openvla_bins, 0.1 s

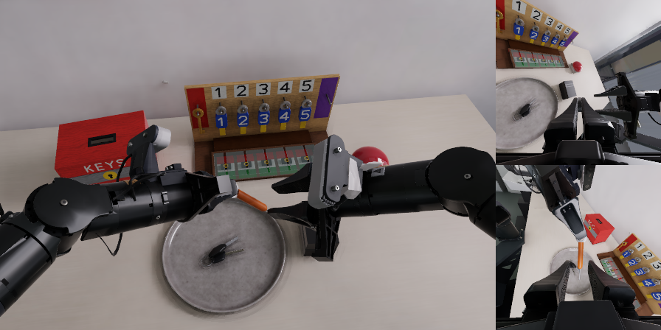R 46 50 488, -81 15 57, 17 -87 47, 32. L -32 34 494, 71 -8 70, 67 -23 -71, 6. Camera 698, 0 -61 -79

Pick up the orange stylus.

128 128 128 128 128 128 82 127 129 134 137 123 142 0
